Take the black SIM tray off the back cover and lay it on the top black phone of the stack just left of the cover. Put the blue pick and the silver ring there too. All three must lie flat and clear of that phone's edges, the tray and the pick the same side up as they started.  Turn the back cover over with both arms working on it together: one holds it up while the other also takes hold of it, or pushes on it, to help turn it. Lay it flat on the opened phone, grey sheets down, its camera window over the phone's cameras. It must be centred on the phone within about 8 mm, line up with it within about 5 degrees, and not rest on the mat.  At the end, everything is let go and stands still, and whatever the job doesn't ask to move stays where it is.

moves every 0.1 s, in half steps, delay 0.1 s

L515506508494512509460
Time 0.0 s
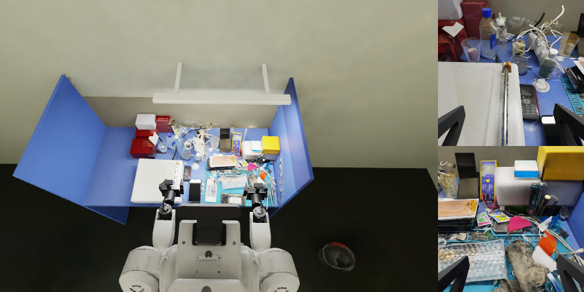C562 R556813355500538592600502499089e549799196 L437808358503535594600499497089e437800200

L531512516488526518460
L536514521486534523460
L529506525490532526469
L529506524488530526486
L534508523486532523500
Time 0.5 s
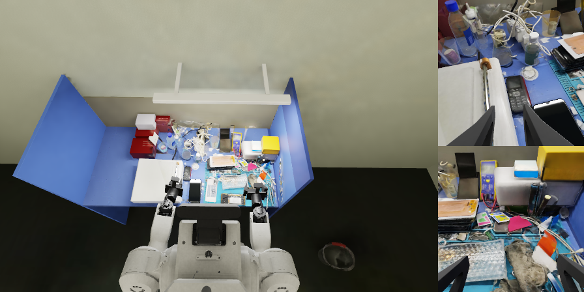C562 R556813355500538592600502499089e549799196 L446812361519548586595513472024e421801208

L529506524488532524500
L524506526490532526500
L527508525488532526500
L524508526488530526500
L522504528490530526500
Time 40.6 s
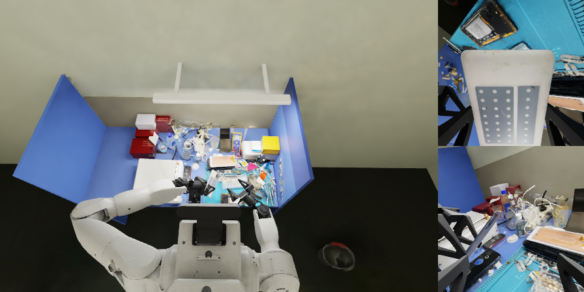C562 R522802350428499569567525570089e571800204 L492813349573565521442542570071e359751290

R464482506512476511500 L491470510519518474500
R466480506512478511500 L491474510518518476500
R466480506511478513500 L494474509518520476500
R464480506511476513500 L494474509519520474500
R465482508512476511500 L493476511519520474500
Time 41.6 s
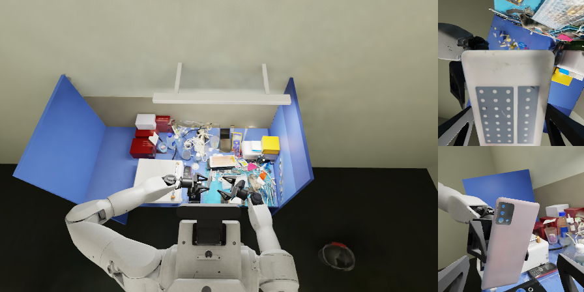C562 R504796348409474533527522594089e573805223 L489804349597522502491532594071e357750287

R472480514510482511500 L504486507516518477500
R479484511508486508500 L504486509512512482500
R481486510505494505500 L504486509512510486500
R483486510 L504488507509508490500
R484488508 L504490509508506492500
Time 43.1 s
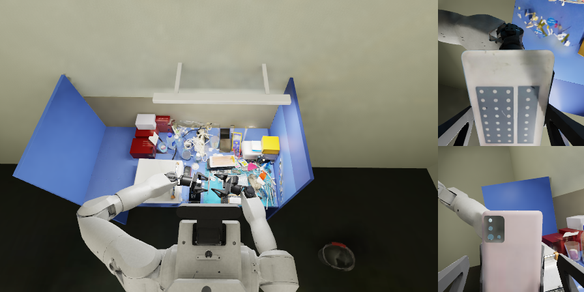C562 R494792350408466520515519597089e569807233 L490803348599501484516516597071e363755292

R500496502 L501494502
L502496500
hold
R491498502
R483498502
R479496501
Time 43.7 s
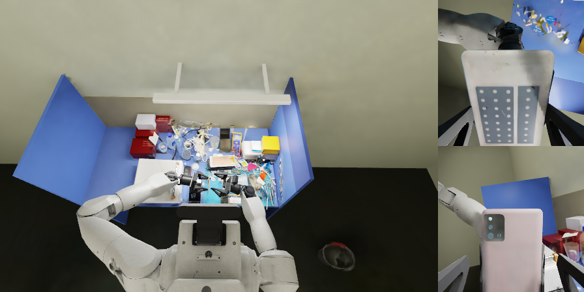C562 R493792351408466520515518597089e569808234 L490802349599501484516516597071e363755293

R484498500
R489498502
R489496503
R485494503
R487496501
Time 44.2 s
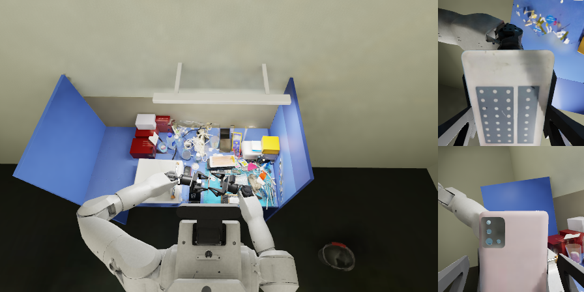C562 R489791351408466520515518597089e567808235 L490802349599501484516516597071e363755293

R494498501500498500475
R500500500500500500475
R502500500500500500486
R500502498500500500493
R500502498500500500493
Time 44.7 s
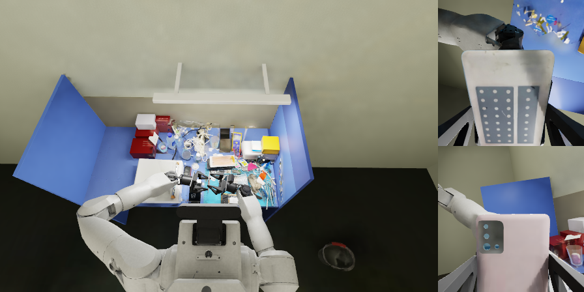C562 R488790352408466520515518597070e566808235 L490802349599500484516516597071e363755293

R502502499500500500493
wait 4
R500502498500500500506 L500500502500500500520
L500500502500500500520
L500500498500502500514
hold
hold
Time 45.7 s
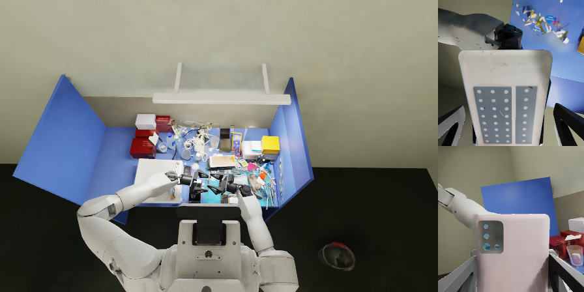C562 R488790351408466520515518597071e567808235 L490802349599500484516516597089e363754292

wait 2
R515506497 L477490509500498502500
R532512493 L456480518499498506500
R541522491500498482500 L451462531501496506500
R545536486498494465500 L451452540502494509500
R545540484498492458500 L470446538500496508500
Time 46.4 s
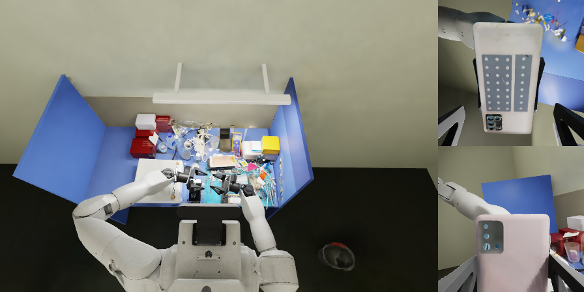C562 R493792351406472518514516598071e571807235 L484798353599503485515517597089e360751292

R546536488498494458500 L484440533501498506500
R540534489500494459500 L490440533501496506500e487460511
R538532489500494459500 L496438532501496506500e488458514
R539534491500494459500 L498436533502498507500
R537532490502494459500 L494438535502496507500
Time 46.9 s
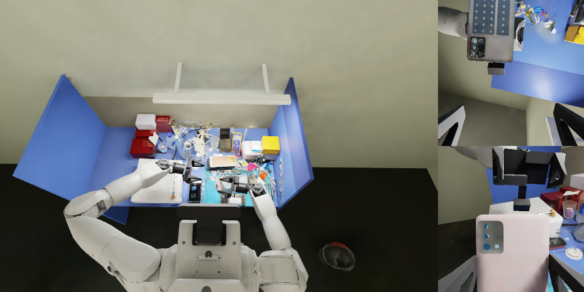C562 R503803347401507513514513598071e590802236 L481784361599509487511518598089e357742294

R536530494502494459500 L494464523
R536528496502492459500 L496486507
R533530498502492459500
R535530500502494459500 L499508494
R533530498502494459500 L499506496
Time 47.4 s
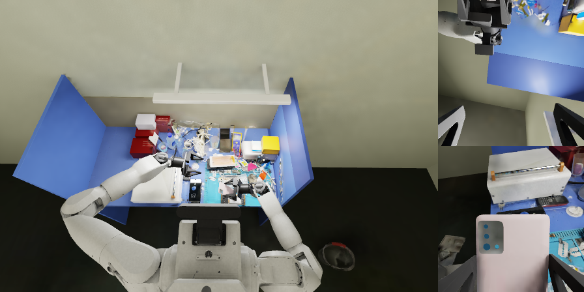C562 R512814344411545507512508599071e605794241 L481776366599511489509516598089e356739295

R532530497502492459500 L497506497e497488503
R531532499502492459500 L497504497e499488506
R531530501504494460500
R530530503504494460500 L500486508
R527532500501494461500 L501496502
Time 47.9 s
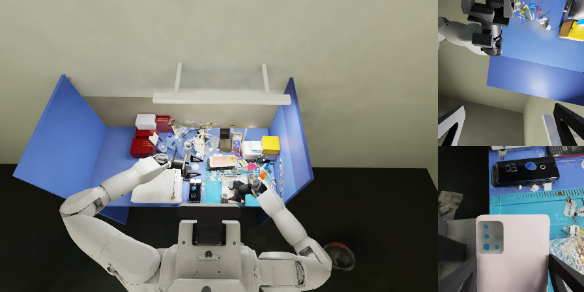C562 R518824341430571502508505600071e614788248 L480777365599512489509518598089e356738295

R524532504502494459500 L500504498
R523532508504494460500 L500506498
R516528510503494464500
R513524513504494468500
R509516514504496476500
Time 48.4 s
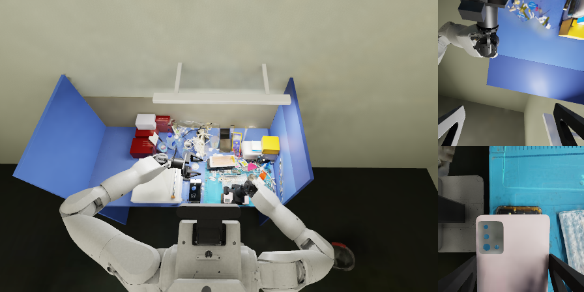C562 R523835338458591498503504600071e617784257 L480777365599512489509517598089e356738295

R504512515503500488500
R501512513
R498512510e481516493
R496510507e480518491
R490512500
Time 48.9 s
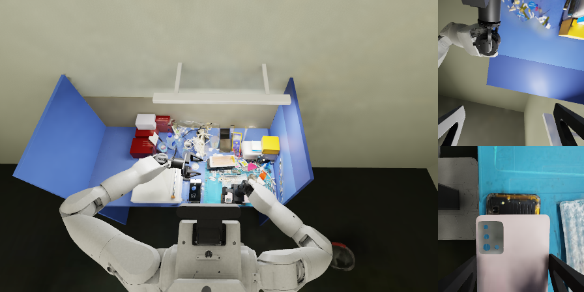C562 R525838341466594500502501600071e616784261 L480777365599512489509517598089e356737295

R489524487
R493526486
R494514490
R498508493
R499506494
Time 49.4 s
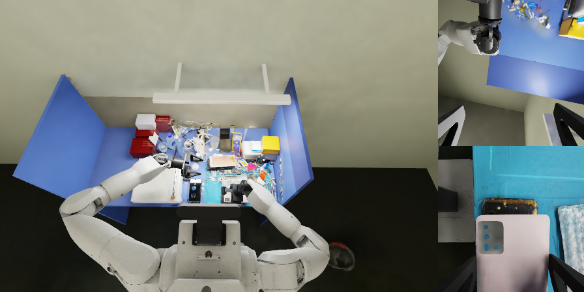C562 R523840341465594499502501600071e614786260 L480777365599512489509517598089e356737295

R499506494
R499506494
R498506493
R499506494
R499504496
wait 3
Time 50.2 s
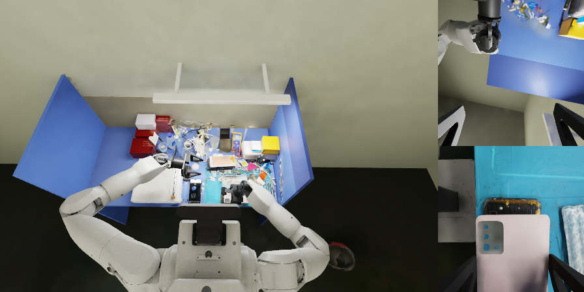C562 R523841340465594499502502600071e613787260 L480777365599512489509517598089e356737295

R492510498
R486518499500504500500
R483522496
R485518494
R491514496498502500500
R494512501e479516487
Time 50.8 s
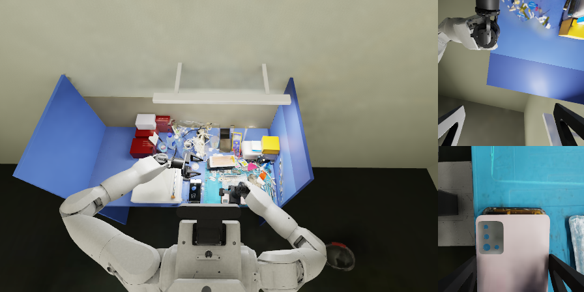C562 R520845340465594499504502600071e610789259 L480777365599512489509517598089e356737295

R496514501e477518484
R489516495
R491512494
R498504500
hold
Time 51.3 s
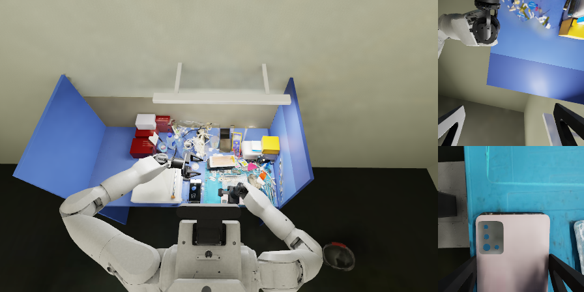C562 R519848340465594500505502600071e607792257 L480777365599512489509517598089e356737295

hold
hold
R500498500500500500514
R500498500500500500509
R500498500500500500505
hold
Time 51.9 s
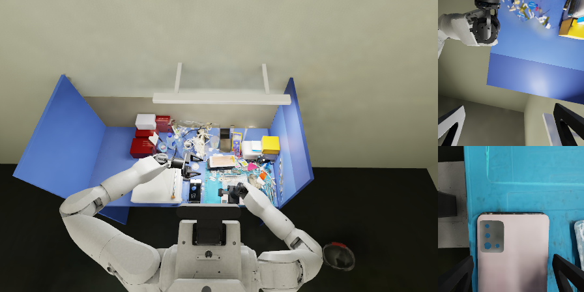C562 R519848340465594500505502600080e607791257 L480777365599512489509517598089e356737295

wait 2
R508484502
R514466501
R524436504502502500511
R535416508502502499511
R527442509502500499507
